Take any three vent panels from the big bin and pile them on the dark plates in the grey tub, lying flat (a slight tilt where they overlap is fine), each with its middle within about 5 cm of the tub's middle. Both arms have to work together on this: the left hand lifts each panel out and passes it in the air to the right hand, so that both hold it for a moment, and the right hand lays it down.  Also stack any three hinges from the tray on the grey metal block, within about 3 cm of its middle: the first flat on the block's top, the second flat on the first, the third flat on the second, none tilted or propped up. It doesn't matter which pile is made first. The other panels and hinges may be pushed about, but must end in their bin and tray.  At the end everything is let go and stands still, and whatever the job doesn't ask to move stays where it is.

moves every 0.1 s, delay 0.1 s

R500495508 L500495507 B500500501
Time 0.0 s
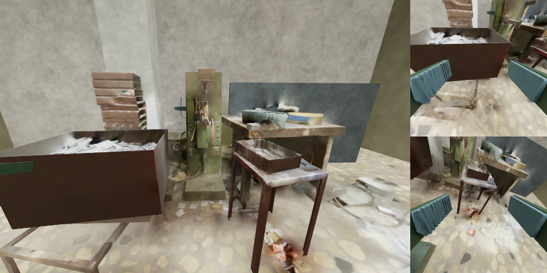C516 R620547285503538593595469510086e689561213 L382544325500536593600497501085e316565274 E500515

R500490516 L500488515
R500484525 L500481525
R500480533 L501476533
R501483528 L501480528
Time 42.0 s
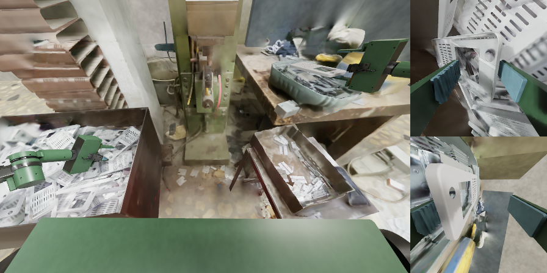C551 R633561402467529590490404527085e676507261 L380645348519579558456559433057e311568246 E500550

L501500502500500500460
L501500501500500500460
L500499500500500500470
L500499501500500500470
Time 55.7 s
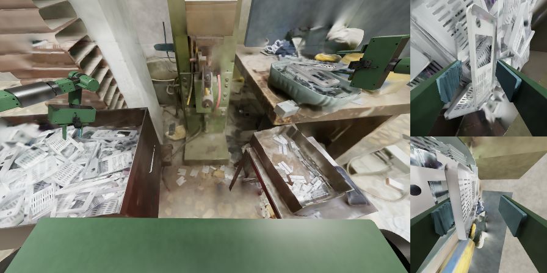C551 R633559403466529589490404527067e676506262 L336630360463581454457441431050e346557314 E500550

R500500500500500500511 L499502498
L499502498
L499502498501499500500
L499502498
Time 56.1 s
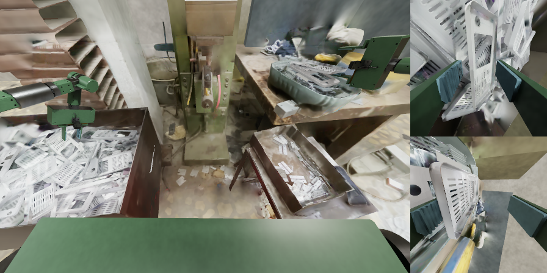C551 R633559403466529589490404527086e676506262 L336631359462581455458442431050e345557313 E500550

L498502498
L498502498501499501500
L498502497
L499502498
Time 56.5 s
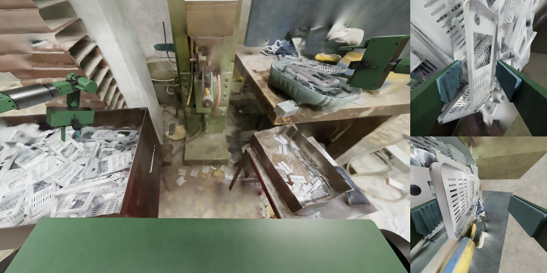C551 R633559403466529589490404527086e676506262 L335631358462581455459442430050e344558312 E500550

L499502499
L499502498
L499503498
L499503498
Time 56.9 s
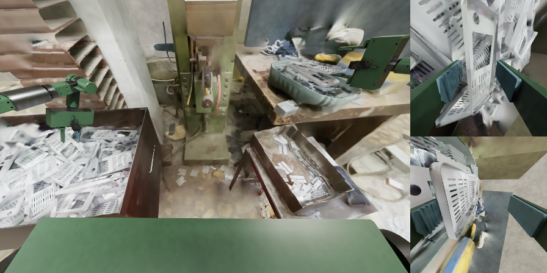C551 R633559403466529589490404527086e676506262 L334632357462581455459442430050e343558311 E500550

L499502498
L499502498501499501500
L499502499
L499503499
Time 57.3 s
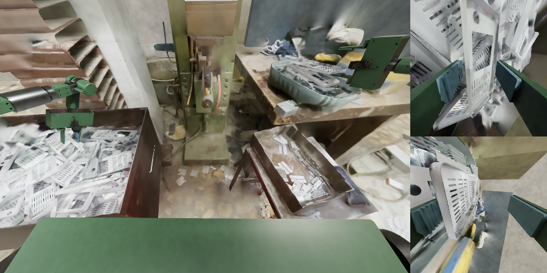C551 R633559403466529589490404527086e676506262 L334633357462581455460442429050e342558310 E500550

L499503498
L499503498
L499503499
L499502499
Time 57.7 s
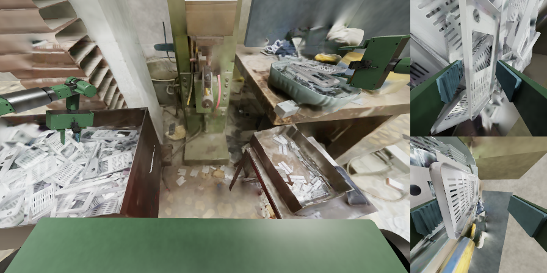C551 R633559403466529589490404527086e676506262 L334634356462581455460442429050e342559310 E500550

L499502498
L499503498
L499503499
L499503499
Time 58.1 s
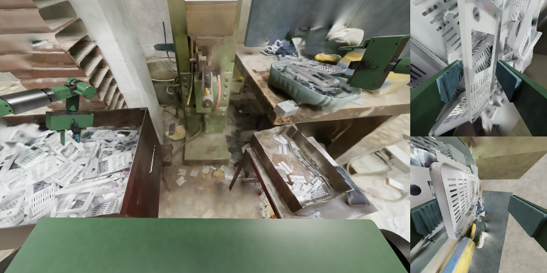C551 R633559403466529589490404527086e676506262 L333635356462581455460442429050e341559310 E500550

L499503498
L499502498
L499502499
L499503499
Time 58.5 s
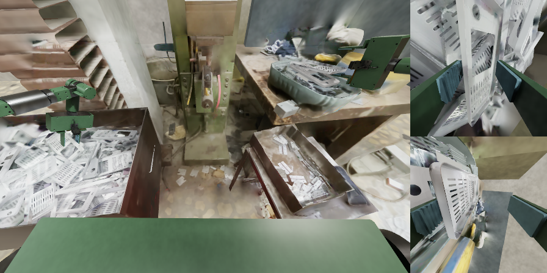C551 R633559403466529589490404527086e676506262 L333636355462581455460442429050e341560309 E500550

L499503498
L499502499
L499502499
L499502499
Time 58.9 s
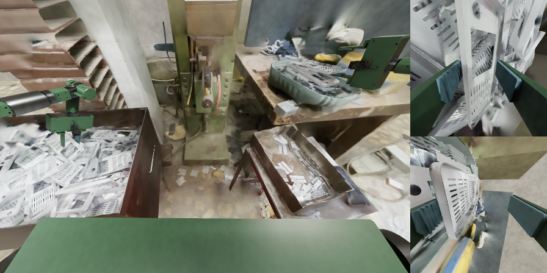C551 R633559403466529589490404527086e676506262 L332637355462581455460442429050e340560309 E500550

hold
hold
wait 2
L500500499500500500460
L499500498500500500460
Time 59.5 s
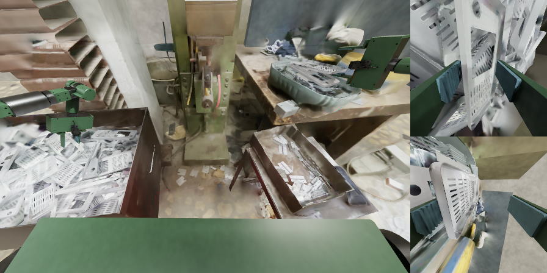C551 R633559403466529589490404527086e676506262 L332638355462581456460443429042e340560309 E500550

L499500499500500500465
L500500499500500500475
L500500499500500500475
L500500499500500500475
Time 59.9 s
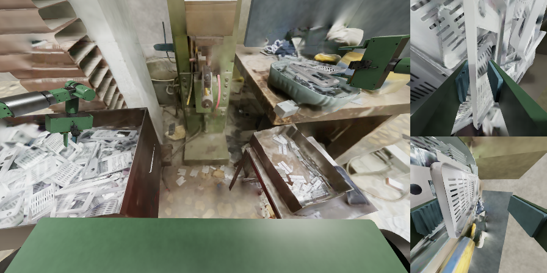C551 R633559403466529589490404527086e676506262 L332637354462581456460443429025e340560308 E500550

R501500496 L499498499
R503500492 L499497498
R506500485 L499493496499500499490
R508500480 L498489495
